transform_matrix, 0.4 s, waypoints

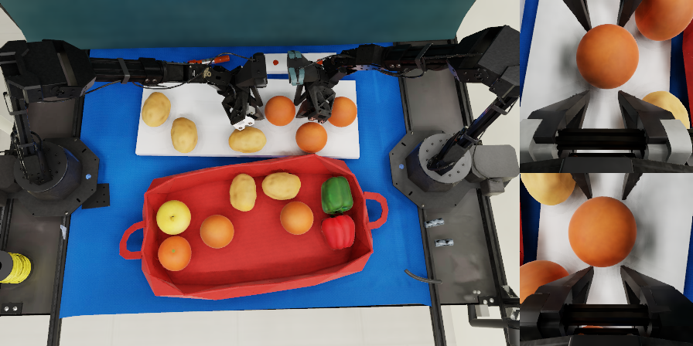R 161 -137 49, -13 52 -85, 99 6 -12, 34. L 155 -43 55, -5 -62 -78, -99 -6 11, 35. Camera -300 -30 977, 30 -1 -95, -2 -100 0
right matrix: 0.011 0.991 -0.131 0.161 0.854 0.059 0.517 -0.137 0.520 -0.118 -0.846 0.049; gripper: 0.034
left matrix: 0.113 -0.992 -0.054 0.155 -0.780 -0.055 -0.623 -0.043 0.615 0.112 -0.781 0.055; gripper: 0.035

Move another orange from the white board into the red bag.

right matrix: 0.020 0.990 -0.139 0.156 0.861 0.053 0.505 -0.140 0.508 -0.130 -0.852 0.045
left matrix: 0.116 -0.991 -0.063 0.152 -0.789 -0.053 -0.612 -0.039 0.603 0.121 -0.788 0.049; gripper: 0.034
